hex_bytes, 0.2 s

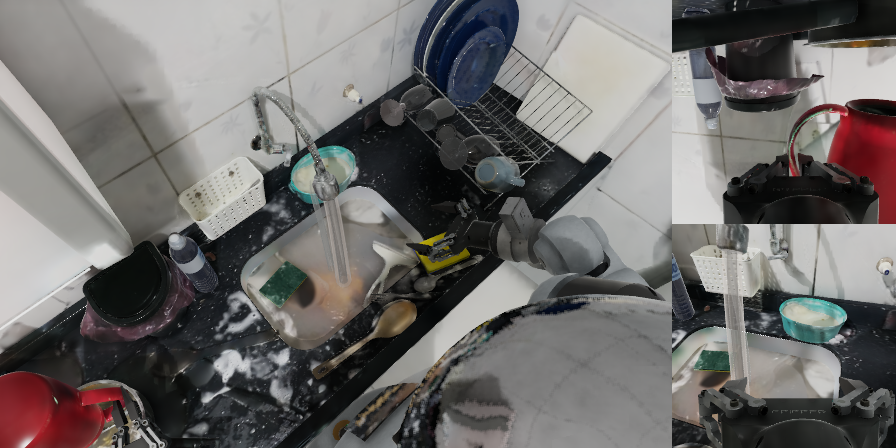R 169 818 423, -67 59 45, 56 1 83, 102. L -356 789 96, -44 -20 87, -89 0 -45, 12. Camera 985, 0 89 46, 100 0 0

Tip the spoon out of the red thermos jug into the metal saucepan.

800800800800800800000800804803800800800FFF
